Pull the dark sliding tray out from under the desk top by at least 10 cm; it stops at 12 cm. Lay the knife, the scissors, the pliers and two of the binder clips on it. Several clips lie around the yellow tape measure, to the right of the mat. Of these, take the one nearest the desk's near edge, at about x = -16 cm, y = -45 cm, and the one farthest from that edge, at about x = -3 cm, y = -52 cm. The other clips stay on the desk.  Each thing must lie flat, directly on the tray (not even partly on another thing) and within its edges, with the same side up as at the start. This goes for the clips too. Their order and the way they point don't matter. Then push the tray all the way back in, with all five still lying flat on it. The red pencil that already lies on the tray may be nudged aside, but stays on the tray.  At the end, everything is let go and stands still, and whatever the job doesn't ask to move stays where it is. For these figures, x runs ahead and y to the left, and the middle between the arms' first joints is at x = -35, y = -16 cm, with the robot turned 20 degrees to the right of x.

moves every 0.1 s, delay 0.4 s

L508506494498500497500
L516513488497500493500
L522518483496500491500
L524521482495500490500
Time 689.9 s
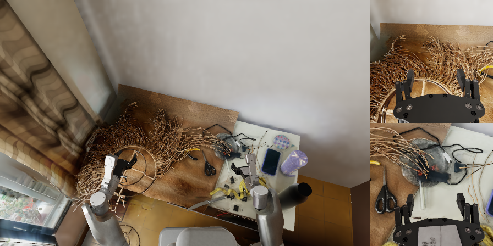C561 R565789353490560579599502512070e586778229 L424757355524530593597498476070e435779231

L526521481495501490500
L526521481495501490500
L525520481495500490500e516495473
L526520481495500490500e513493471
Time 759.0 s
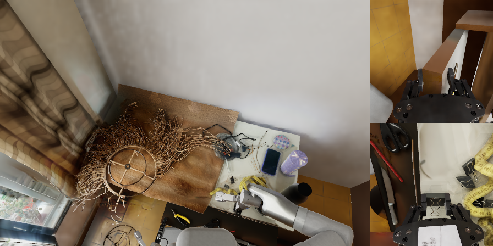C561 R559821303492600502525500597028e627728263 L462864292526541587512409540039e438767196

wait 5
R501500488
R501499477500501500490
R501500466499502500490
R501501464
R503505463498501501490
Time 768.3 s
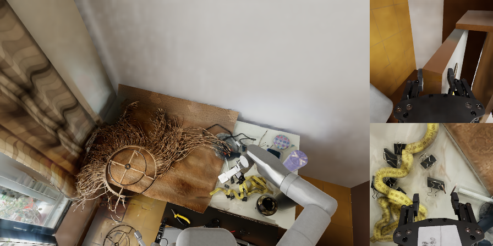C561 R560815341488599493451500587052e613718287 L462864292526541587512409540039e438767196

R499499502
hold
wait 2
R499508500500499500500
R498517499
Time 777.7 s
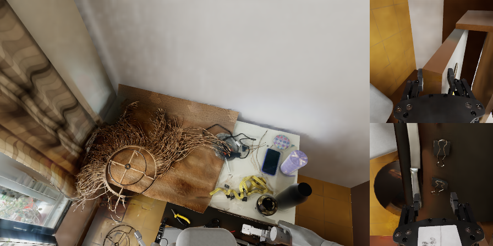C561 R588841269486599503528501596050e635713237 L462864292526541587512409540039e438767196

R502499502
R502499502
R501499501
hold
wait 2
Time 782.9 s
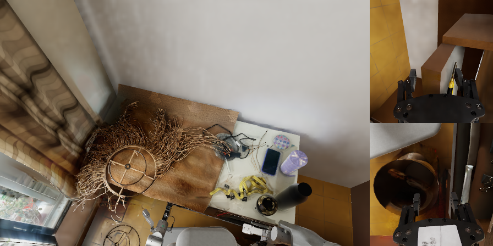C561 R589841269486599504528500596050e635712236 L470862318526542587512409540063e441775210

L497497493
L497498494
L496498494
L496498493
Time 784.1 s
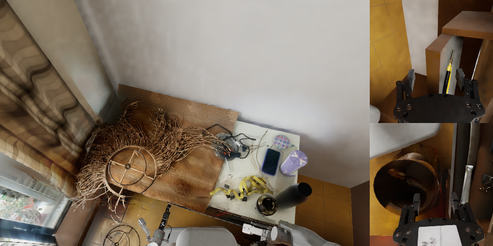C561 R589841269486599504528500596050e635712236 L467859308527542587511409540067e437770200

L498500500
hold
hold
hold
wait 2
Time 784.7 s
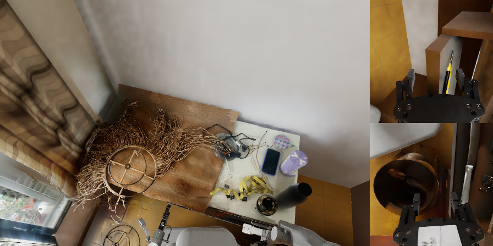C561 R589841269486599504528500596050e635712236 L466859308526542587512409540067e437770200

hold
hold
hold
hold
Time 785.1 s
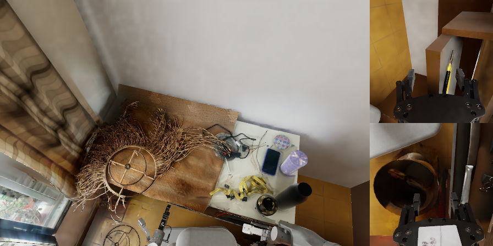C561 R589841269486599504528500596050e635712236 L466859307526542587512409540067e437770200

hold
hold
hold
hold
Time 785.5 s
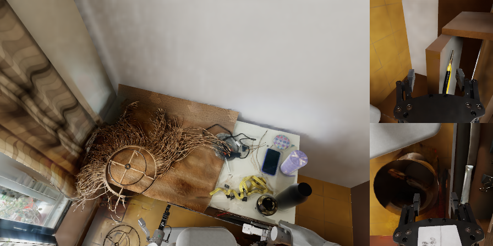C561 R589841269486599504528500596050e635712236 L466859307526542587512409540067e437770200

done
